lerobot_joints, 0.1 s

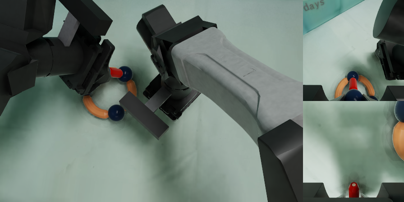R joints 34 109 70 -51 0 -108, 311 -70 13, 0 0 -100, 61 79 0, 29. L joints -13 79 48 -23 25 19, 291 100 90, 42 -54 -73, -69 -71 13, 30. Camera 85 -15 649, 28 3 -96, 9 -100 0
{"right_j1.pos": 34.3, "right_j2.pos": 109.3, "right_j3.pos": 69.9, "right_j4.pos": -50.8, "right_j5.pos": 0.0, "right_j6.pos": -108.0, "right_grip.pos": 39, "left_j1.pos": -13.3, "left_j2.pos": 78.7, "left_j3.pos": 48.1, "left_j4.pos": -23.4, "left_j5.pos": 25.1, "left_j6.pos": 19.4, "left_grip.pos": 41}

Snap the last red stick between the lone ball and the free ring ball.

{"right_j1.pos": 34.3, "right_j2.pos": 109.3, "right_j3.pos": 69.9, "right_j4.pos": -50.8, "right_j5.pos": 0.0, "right_j6.pos": -108.0, "right_grip.pos": 0, "left_j1.pos": -13.3, "left_j2.pos": 78.7, "left_j3.pos": 48.1, "left_j4.pos": -23.4, "left_j5.pos": 25.1, "left_j6.pos": 19.4, "left_grip.pos": 0}
